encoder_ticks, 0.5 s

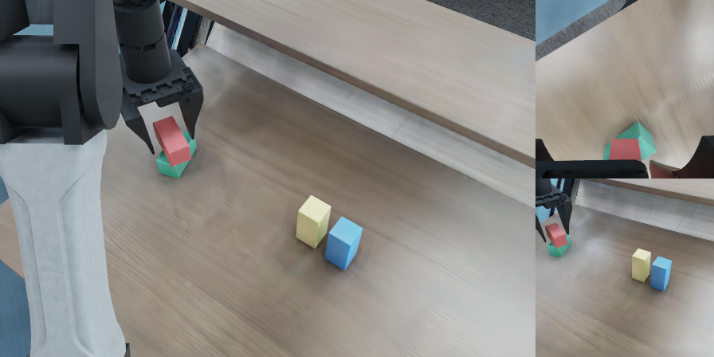R joints 35 125 99 -65 0 -28, 321 201 49, -1 0 -100, 89 -45 -1, 54. Camera 8 -182 594, 49 35 -80, 58 -81 0
2448,3467,3180,1311,2045,1727,54

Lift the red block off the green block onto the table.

2448,3464,3176,1311,2045,1727,12
